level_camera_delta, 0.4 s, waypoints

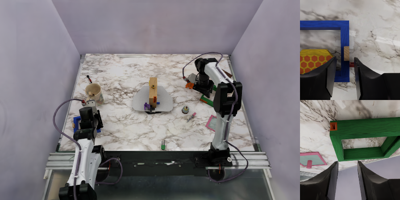R 371 877 547, 23 97 -6, 53 -7 85, 35. L -301 894 364, -17 70 69, 97 0 25, 31. Camera 951, 1 87 50, 100 -1 0

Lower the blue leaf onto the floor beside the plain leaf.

R501500481493500500501 L499500500500500500501
